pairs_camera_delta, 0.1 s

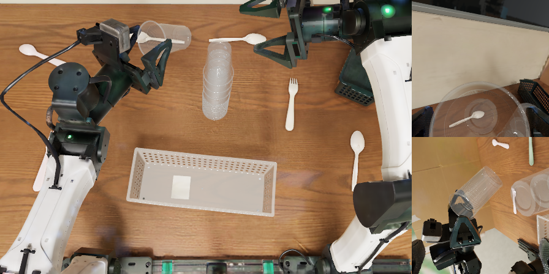R 83 -188 628, -91 -4 42, 35 50 80, 91. L -99 -178 649, 57 -77 28, 81 45 -39, 73. Camera 904, 1 -33 -94

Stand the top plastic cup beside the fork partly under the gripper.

R: position x=-3 y=+6 z=+6 rotation rx=+15.1 ry=+4.9 rz=-5.9 grip=-20 | L: position x=-12 y=-10 z=+17 rotation rx=-1.9 ry=-4.4 rz=+7.2 grip=-1
